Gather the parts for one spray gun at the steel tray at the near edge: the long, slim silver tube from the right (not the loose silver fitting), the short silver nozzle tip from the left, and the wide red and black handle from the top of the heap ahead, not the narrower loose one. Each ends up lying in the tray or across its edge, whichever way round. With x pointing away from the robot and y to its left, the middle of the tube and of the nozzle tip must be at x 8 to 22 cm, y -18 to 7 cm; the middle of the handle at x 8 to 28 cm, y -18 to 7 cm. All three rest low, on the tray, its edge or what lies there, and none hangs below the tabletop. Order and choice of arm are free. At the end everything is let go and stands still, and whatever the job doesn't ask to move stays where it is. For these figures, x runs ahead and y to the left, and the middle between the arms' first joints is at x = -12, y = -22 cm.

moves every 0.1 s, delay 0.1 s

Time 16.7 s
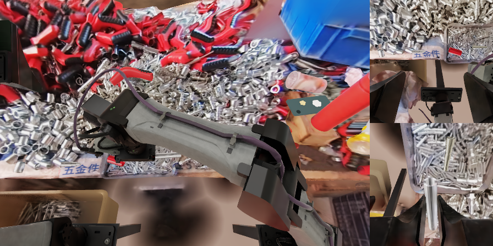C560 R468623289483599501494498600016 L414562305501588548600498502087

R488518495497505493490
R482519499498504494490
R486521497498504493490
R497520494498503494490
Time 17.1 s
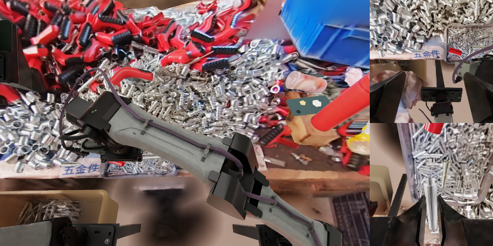C560 R459626289481598502495497600016 L414562305501588548600498502087

R510516492497503492490
R512512495498503493490
R507510499499503495490
R504510500500503496490
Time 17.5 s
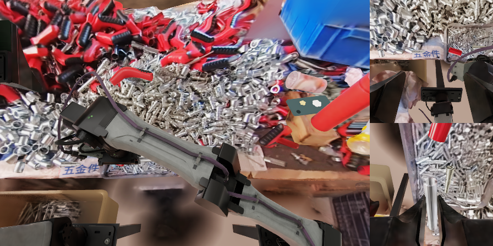C560 R461627287485599500495500600016 L414562305501588548600498502087

R504510500500503497490
R503510500500503497490
R503510500499502497490
R503508500499502498490
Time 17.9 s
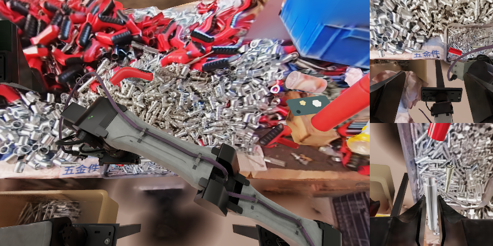C560 R461629287487599500497499600016 L414562305501588548600498502087

R502504500
hold
hold
hold
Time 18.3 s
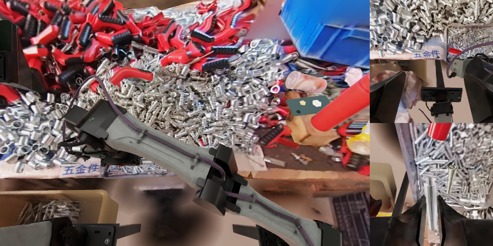C560 R462630287488599500498500600016 L414562305501588548600498502087

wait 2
R499502501
R498505501500499500490
R497507501
R497509501
R496511501
R495510501500499500490
